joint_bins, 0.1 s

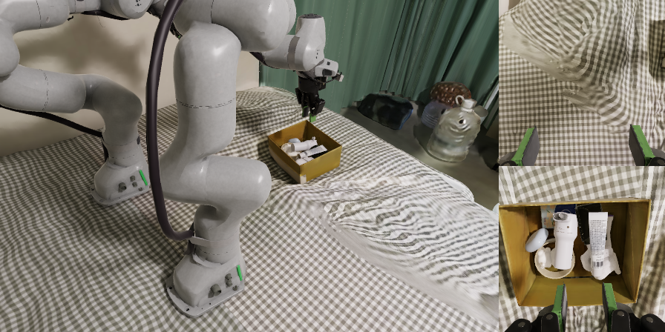R joints 40 5 -23 -124 -3 134 34, 552 -101 224, 12 -4 -99, -25 -97 1, 38. L joints 4 -63 5 -160 2 127 11, 355 310 414, 51 1 -86, -4 -100 -4, 87. Camera -293 -703 808, 53 58 -63, 74 -68 -1

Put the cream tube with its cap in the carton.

128 128 128 128 128 128 128 111 128 128 128 128 128 128 128 254
